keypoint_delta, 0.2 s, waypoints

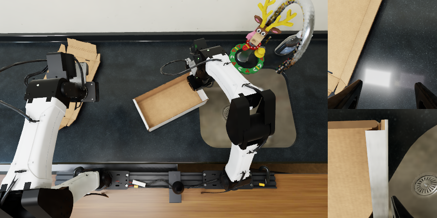R 147 737 307, 1 100 0, 89 -1 45, 8. L -287 610 233, -9 93 34, 100 9 3, 60. Camera 780, -1 96 26, 100 1 0

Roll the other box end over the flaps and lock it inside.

R493502524510500500489500501 L504482493526487516517501521
